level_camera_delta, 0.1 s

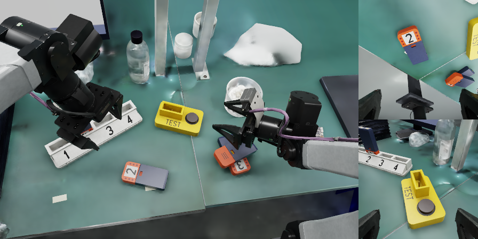R 160 576 359, -86 28 43, 45 1 89, 72. L -113 506 268, 33 94 -4, 50 -14 86, 74. Camera 707, 7 86 51, 100 -8 0

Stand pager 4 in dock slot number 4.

R500500500500500500501 L482450513534550489501
